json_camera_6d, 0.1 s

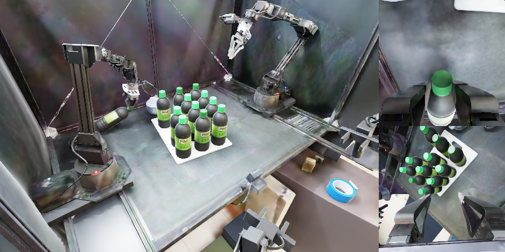R 182 -311 868, -52 81 28, 29 -14 95, 56. L -298 -95 993, -13 86 49, 49 49 -72, 29. Camera 604, 0 -81 -59
{"right": {"position": [0.182, -0.311, 0.868], "rotation": [-0.805, -0.570, 0.163, 0.290, -0.139, 0.947], "gripper": 0.056}, "left": {"position": [-0.298, -0.095, 0.993], "rotation": [0.862, -0.144, 0.486, 0.489, 0.487, -0.724], "gripper": 0.029}}

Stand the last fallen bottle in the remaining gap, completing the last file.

{"right": {"position": [0.181, -0.311, 0.868], "rotation": [-0.805, -0.571, 0.161, 0.288, -0.140, 0.947], "gripper": 0.056}, "left": {"position": [-0.309, -0.145, 0.951], "rotation": [0.864, -0.122, 0.489, 0.477, 0.510, -0.716], "gripper": 0.000}}
